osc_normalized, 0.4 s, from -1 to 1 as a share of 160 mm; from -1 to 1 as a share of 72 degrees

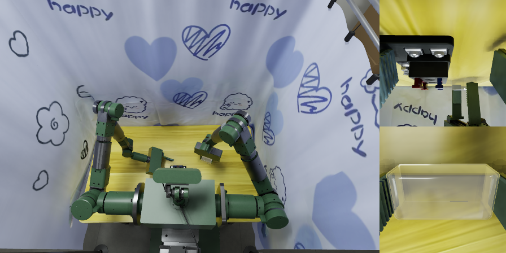R 328 -133 25, 0 1 -100, -34 -94 -1, 66. L 280 86 22, 0 -80 -60, 100 0 0, 66. Camera -158 -47 1252, 50 2 -86, 3 -100 -1

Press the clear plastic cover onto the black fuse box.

[-0.014, 0.007, 0.111, 0.000, 0.000, 0.000, -0.26, 0.000, 0.000, 0.000, 0.000, 0.000, 0.000, -0.55]
